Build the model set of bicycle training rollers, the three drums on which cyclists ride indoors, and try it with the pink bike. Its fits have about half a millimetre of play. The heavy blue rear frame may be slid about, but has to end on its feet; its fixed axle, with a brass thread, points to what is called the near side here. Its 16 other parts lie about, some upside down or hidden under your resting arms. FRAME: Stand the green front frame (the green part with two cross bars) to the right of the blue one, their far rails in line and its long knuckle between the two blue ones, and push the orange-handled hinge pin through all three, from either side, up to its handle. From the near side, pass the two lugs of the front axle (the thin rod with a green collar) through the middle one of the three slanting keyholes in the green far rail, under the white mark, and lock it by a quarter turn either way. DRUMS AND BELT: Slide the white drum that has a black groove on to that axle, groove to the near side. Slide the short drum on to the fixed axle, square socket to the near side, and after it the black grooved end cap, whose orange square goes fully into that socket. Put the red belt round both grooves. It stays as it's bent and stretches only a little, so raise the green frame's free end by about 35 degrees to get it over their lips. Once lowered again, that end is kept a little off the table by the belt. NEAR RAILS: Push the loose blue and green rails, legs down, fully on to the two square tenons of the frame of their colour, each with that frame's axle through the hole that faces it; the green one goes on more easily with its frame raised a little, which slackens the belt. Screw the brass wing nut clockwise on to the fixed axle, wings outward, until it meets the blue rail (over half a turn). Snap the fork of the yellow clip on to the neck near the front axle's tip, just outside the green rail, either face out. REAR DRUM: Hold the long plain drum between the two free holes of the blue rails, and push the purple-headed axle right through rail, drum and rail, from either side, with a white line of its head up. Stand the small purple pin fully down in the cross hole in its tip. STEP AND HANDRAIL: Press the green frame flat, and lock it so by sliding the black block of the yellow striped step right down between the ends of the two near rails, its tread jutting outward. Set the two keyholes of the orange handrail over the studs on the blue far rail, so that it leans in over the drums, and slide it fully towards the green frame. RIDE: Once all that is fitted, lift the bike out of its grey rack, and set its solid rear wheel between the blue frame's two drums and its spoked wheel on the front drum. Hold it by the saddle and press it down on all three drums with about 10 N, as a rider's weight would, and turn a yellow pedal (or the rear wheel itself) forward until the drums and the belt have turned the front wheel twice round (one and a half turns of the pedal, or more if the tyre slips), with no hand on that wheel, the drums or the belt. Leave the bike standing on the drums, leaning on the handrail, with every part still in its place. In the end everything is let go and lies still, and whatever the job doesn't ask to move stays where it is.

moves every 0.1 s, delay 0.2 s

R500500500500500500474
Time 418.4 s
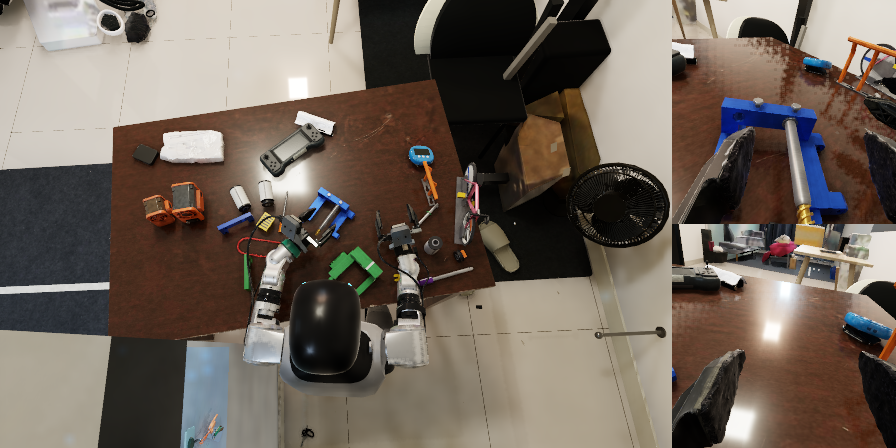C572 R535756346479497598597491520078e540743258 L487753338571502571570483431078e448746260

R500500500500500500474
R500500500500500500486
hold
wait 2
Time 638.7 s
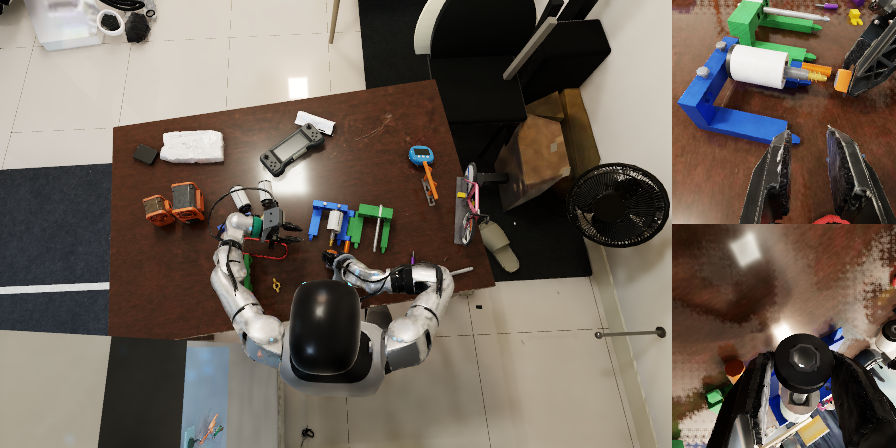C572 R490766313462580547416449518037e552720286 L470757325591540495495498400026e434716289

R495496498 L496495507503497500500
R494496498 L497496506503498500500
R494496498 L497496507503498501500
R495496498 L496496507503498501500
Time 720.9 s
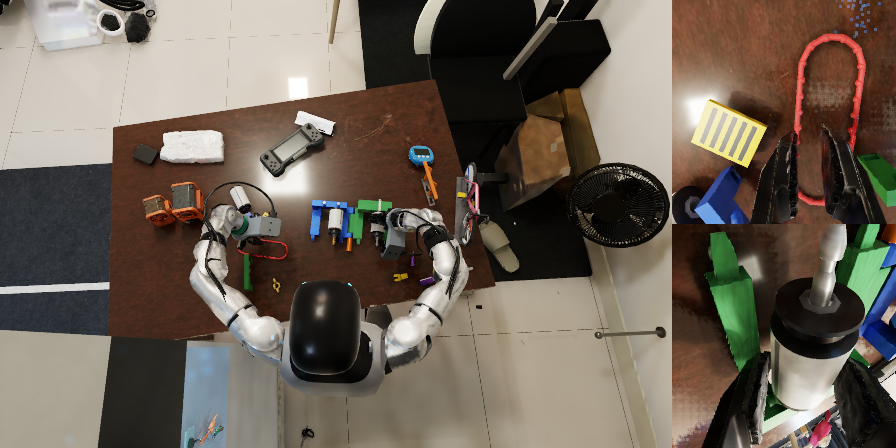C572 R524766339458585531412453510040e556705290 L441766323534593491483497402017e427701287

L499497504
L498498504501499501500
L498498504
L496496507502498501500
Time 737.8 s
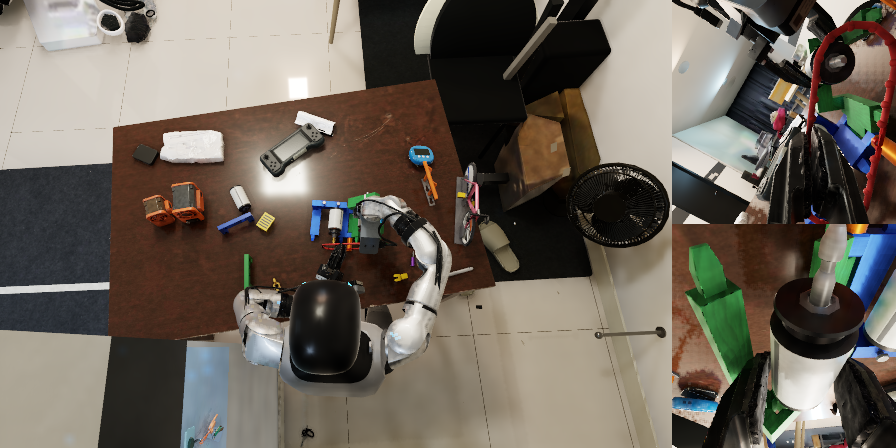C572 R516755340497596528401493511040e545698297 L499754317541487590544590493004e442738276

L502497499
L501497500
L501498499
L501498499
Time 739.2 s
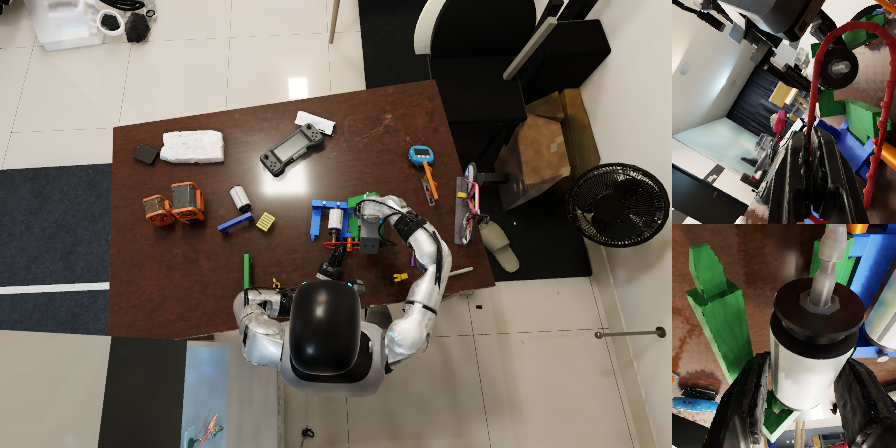C572 R516755340497596528401493511040e545698297 L500753319541485590545589494004e442738276

L501499511
L501499509499500498497
L501500509
L501499509
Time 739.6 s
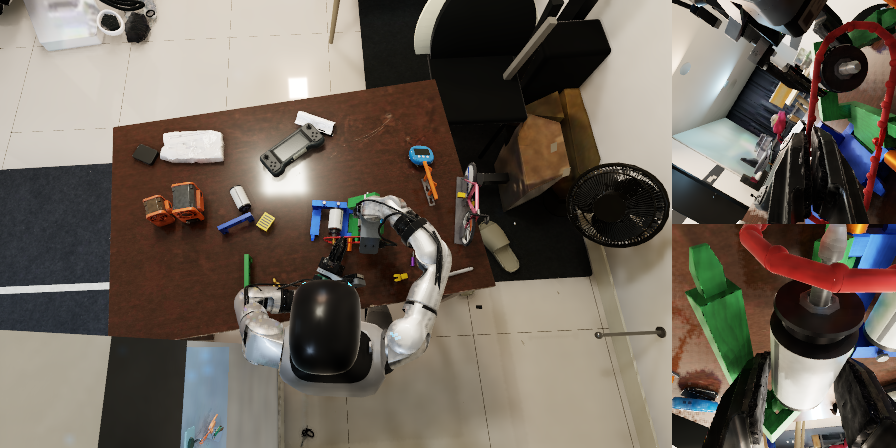C572 R516755340497596528401493511040e545698297 L500753322541485590546589494004e443737277

L501499509
L500499506
L500499504
L500499502
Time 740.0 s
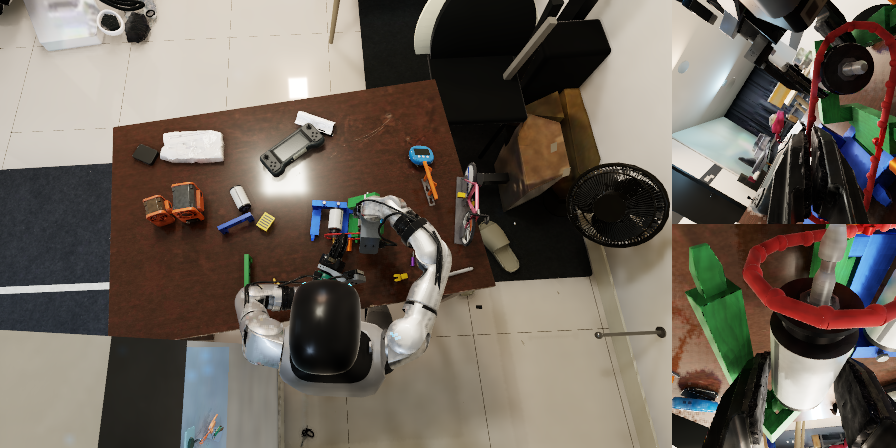C572 R516755340497596528401493511040e545698297 L501753325541485590547588493004e443737278

L500499502
L500499502
L500499502
L500499502
L500499502
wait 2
L500499503
L500498506
L501499507500499500497
L501499507
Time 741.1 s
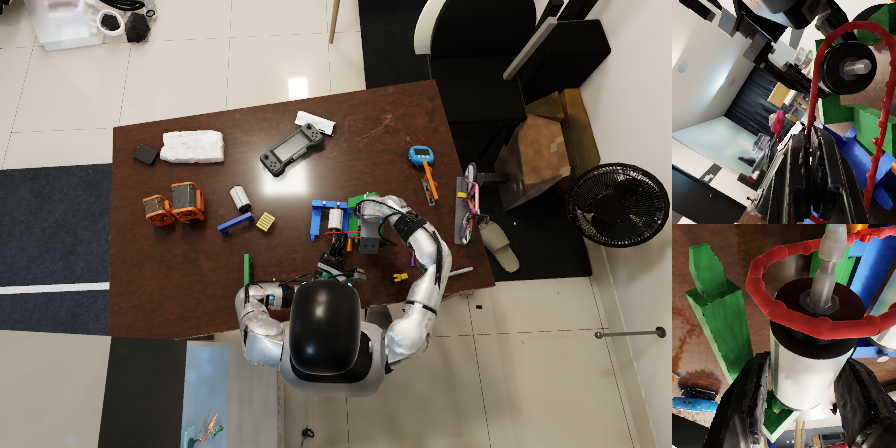C572 R516755340497596528401493511040e545698297 L501752326541485590547588493004e444737279

L500499507500498501497
L500499507
L499499505
L500499503
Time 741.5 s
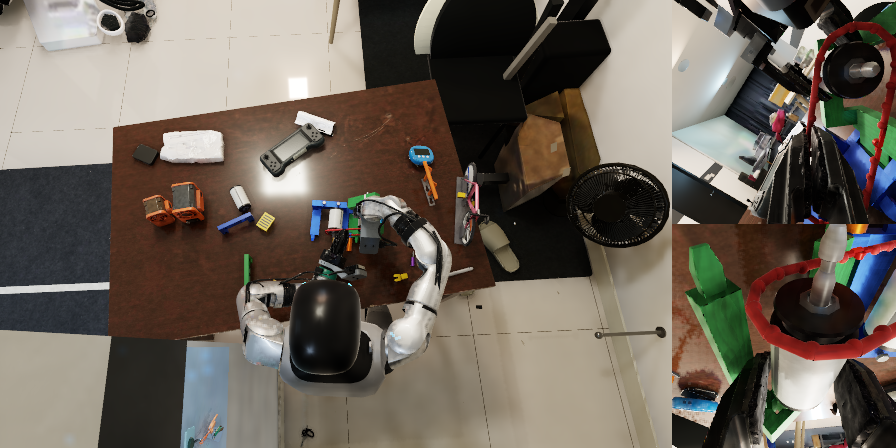C572 R516755340497596528401493511040e545698297 L501752328540485590547588494004e444736279

L500499502
hold
hold
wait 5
R504502500500500503490 L503501500500499504497
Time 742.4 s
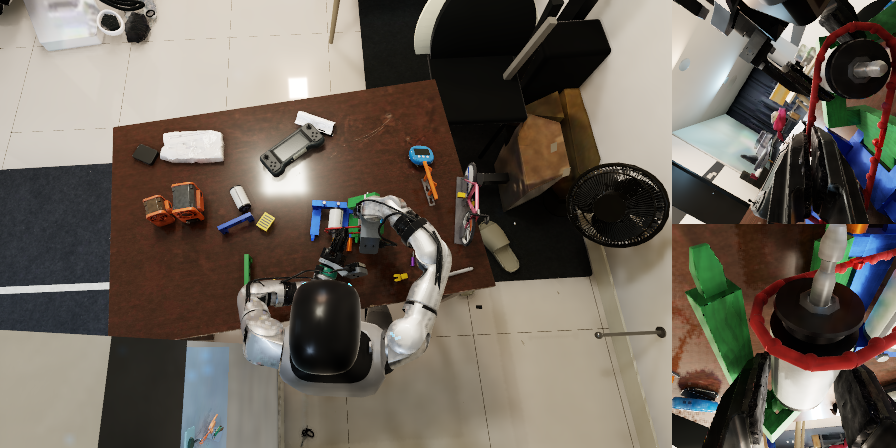C572 R516755340497596528401493511040e546698296 L501752329540485591546589494004e445736280

R507505500500500506490 L506503500500499508497
R509507499500500508490 L507504500501499511497
R509507499500500508490 L508505498501500512497
R506507499501499508490 L507504498500500511497
R505506500501499507490 L506503498500501510497
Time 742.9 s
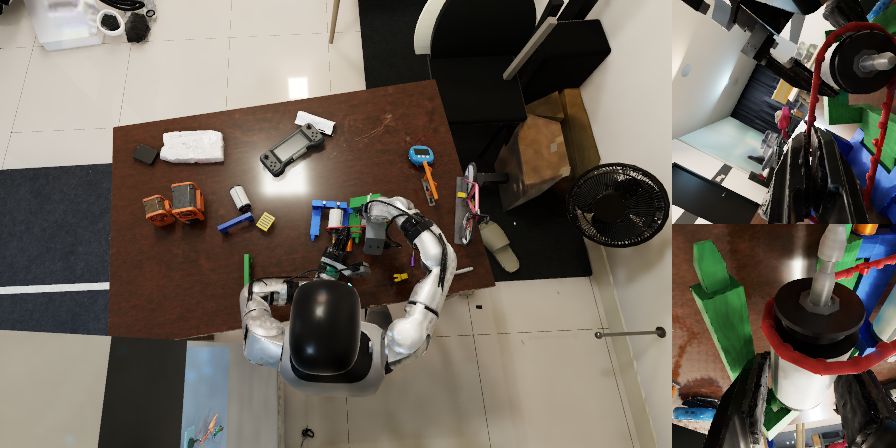C572 R518757340490596528402486512040e549698295 L503753329540488591538592496004e447736281

R504506500501499506490 L505503498501501508497
R504506499500500506490 L505504498501501508497
R504506499500500506490 L505504498501500508497
R504506499500500506490 L505503498501500509497
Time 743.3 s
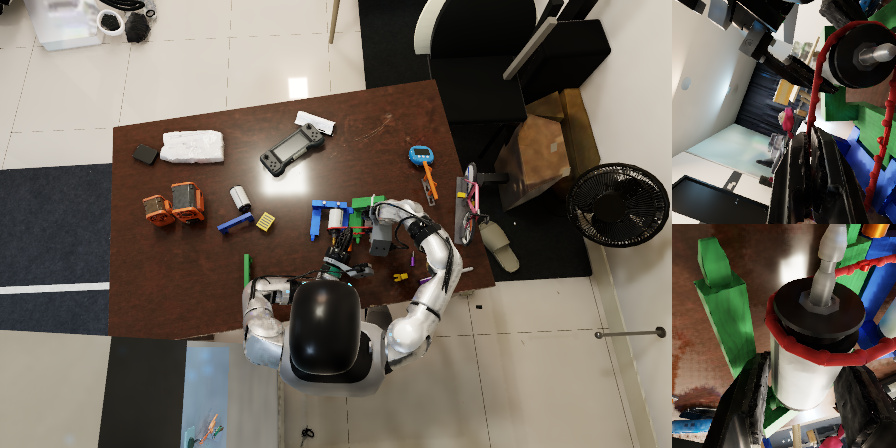C572 R520759340483594529403479510040e552699294 L505754329541492591528596496004e448736282

R503504499500500504490 L503502499501500506497
R501502499 L501501499501501503497
hold
hold
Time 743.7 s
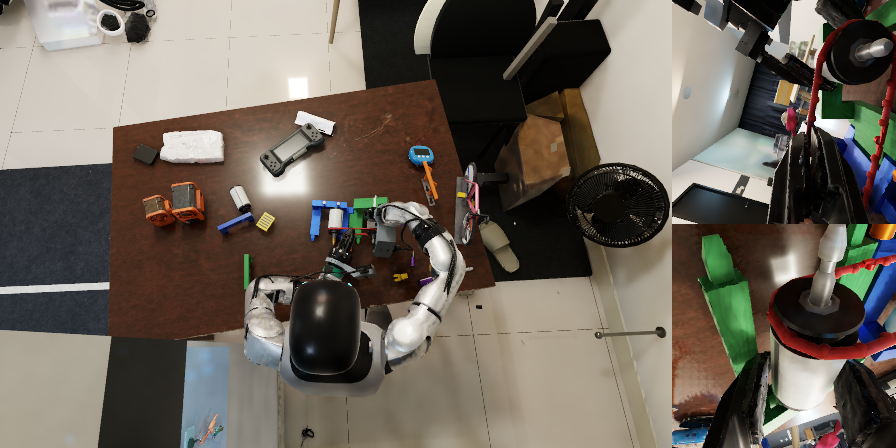C572 R522760340478593529404474510040e553700293 L506755329541495591521598496004e450736283

hold
hold
L501499499501500500514
L500499499501500500510
L500500500500500500507
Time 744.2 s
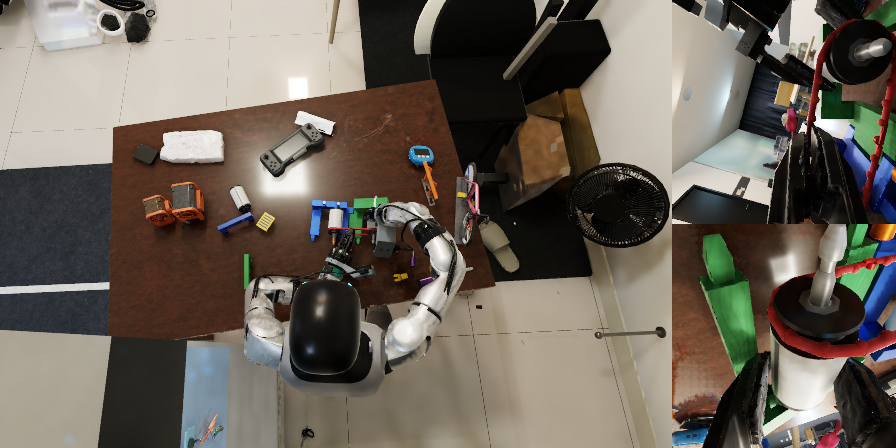C572 R522760339477593529404473510040e554701293 L506755329542495591520598496005e450736283

hold
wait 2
L497500493
L494501486
L493501480
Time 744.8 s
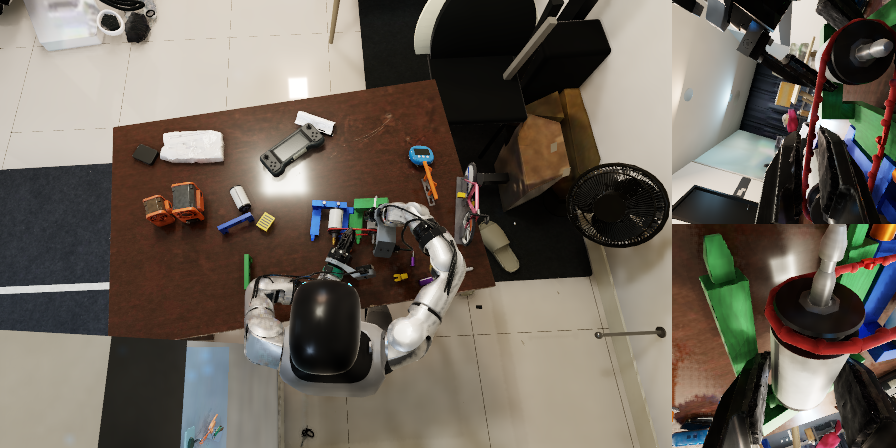C572 R522760339477593529404473510040e554701293 L506755328542495591520598496013e449736282

L493501480
R500501500 L496500486
R501502500500500502490 L496500487
R502504500 L495500488
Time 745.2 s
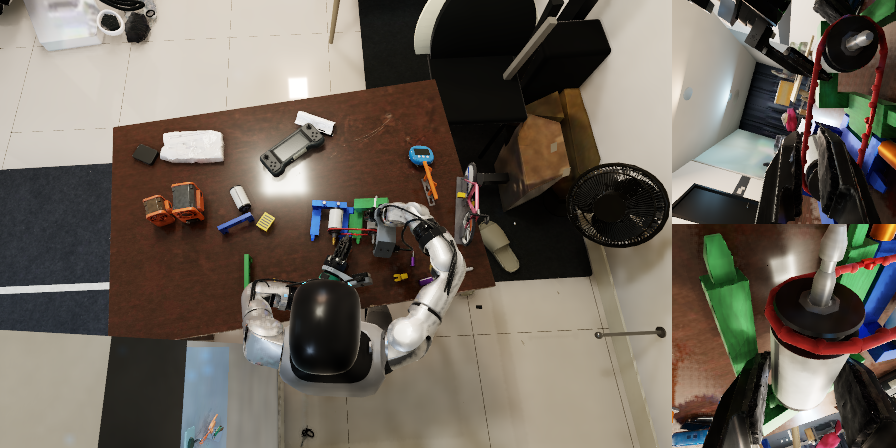C572 R522760339477593529404473510040e554701292 L503755323542495591520598496013e447737280

R502504500500500503490 L496501487
R502503500 L497500490
R502504500500500503490 L499501494
R503505500500500504490 L500500496
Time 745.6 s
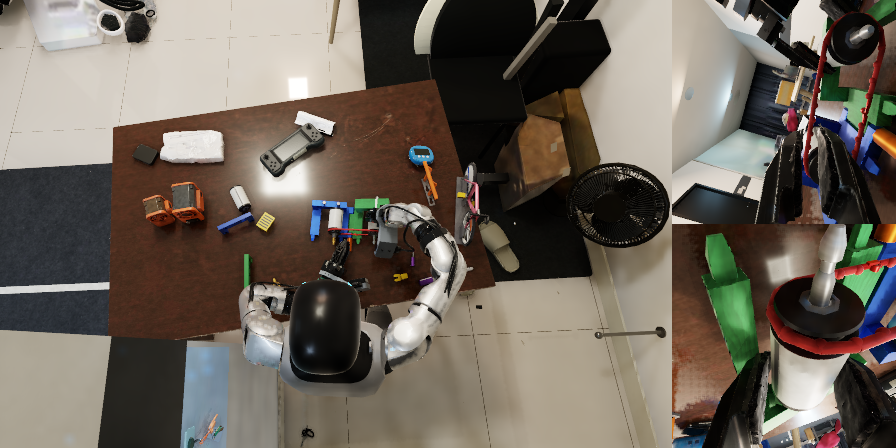C572 R522762339475592529405471510040e554701292 L502755320542495591520598496013e446737279

R502505500500500504490 L500501497
R502505500501499504490 L500501497
R503506500501499504490 L500501498
R502505500500500503490 L500501498
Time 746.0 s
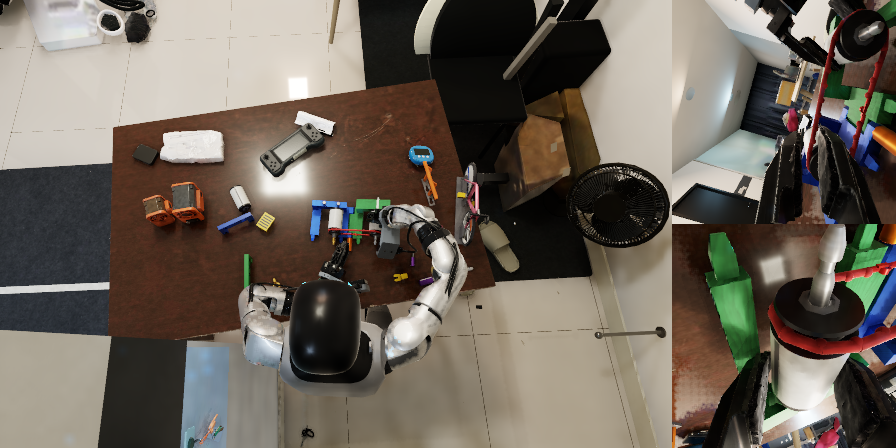C572 R523763339471591529406467511040e555702292 L502755319542494591520598497013e445738278

R501503500 L500502497
R501502500 L500501497
R501502499 L500501498
R501502499 L500501498
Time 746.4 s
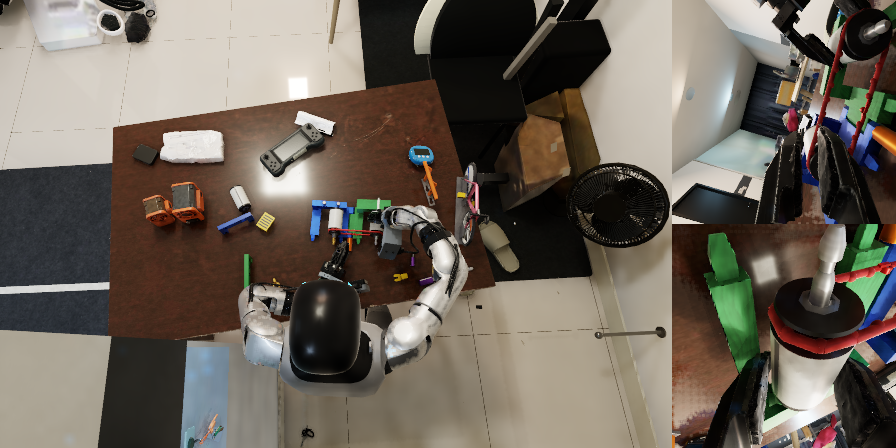C572 R524764339467590530408462510040e555703291 L502755319542494591520598497013e445738278

R501502499 L501501498
R502502500 L501501498
R502502500 L500501498
R501502500 L500501498
R501502499 L500501498
R501502499 L500501498
R501502500 L500501498
R502502500 L501501498
R501502500 L501501498
R501502499 L500501498
R501502499500500499514 L500501498500500500517
R501502500500500499511 L500501498500500500517
R502502500500500499507 L500501498500500500510
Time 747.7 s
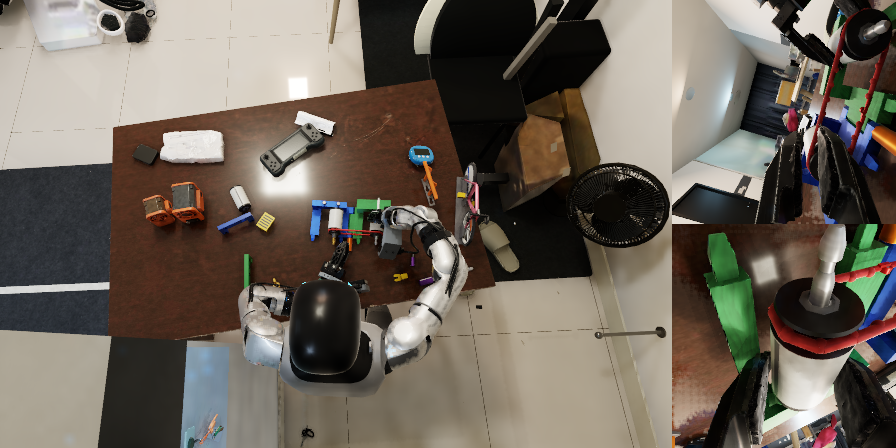C572 R524764339467590530408462511043e555703291 L502755319542494591520598497020e445738278

R502502500 L500501498
R500502499 L500502498
R501502499 L500501498
R500502499
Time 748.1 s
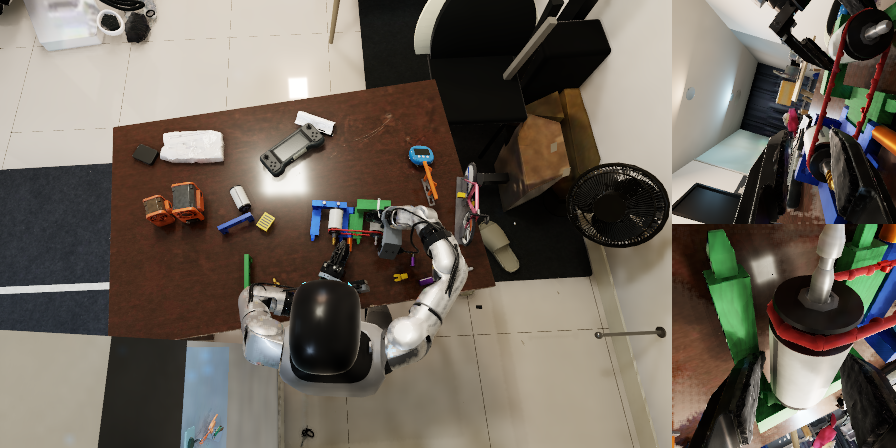C572 R524764339467589530408462510050e555703291 L501755319542494591520598497030e445738278

R500502499
R500502499
R501501498 L489496506495499501500
R502499498 L477492515490498503500
R502498498 L472489519487497503500
R503497498 L473488518485497502500
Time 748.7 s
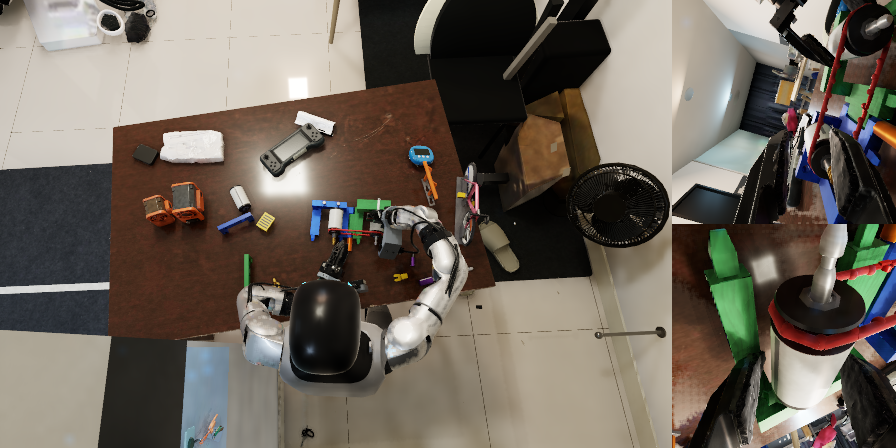C572 R524764339467589530408462510050e556703291 L497754321541499591517598493030e442735279

R502495498 L472488518484496502500
R501495498 L473489518486497502500
R500494498 L473489518486497502500
R500494499 L471488519485497502500
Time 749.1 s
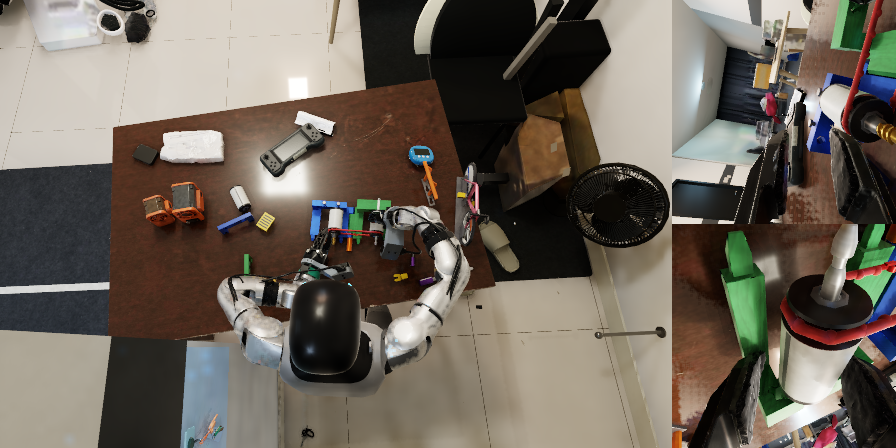C572 R525763339468590530407464510050e556702290 L488751327537514592513597479030e433727282

R501493500 L474488518486497501500
R501493499 L473489518485496500500
R501493499 L471490518484495500500
R500494499 L474490515487496500500
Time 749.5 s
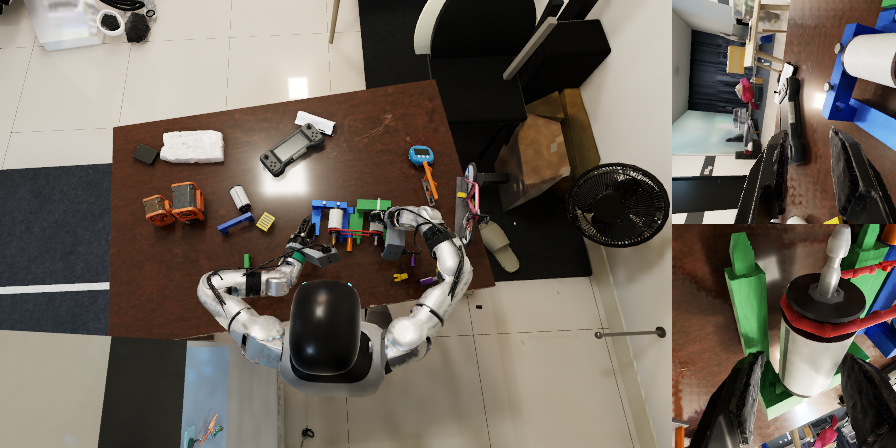C572 R526762338468590530407464510050e557701290 L476747334531534589510592462030e425714282

R500493499 L473492515486495499500
R500492499 L469492516483494499500
R500494499 L475492514488495499500
R500494499 L475492513487494498500
